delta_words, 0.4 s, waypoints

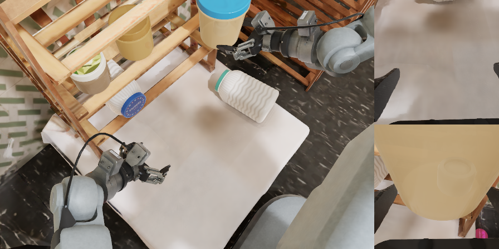R 106 702 587, -76 42 49, 54 -1 84, 99. L -87 868 298, 45 71 54, 77 0 -64, 100. Camera 1057, 0 91 41, 100 0 0

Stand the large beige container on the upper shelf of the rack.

R left 20 down 1 away 9 tipaway 1 close 41 L open 1
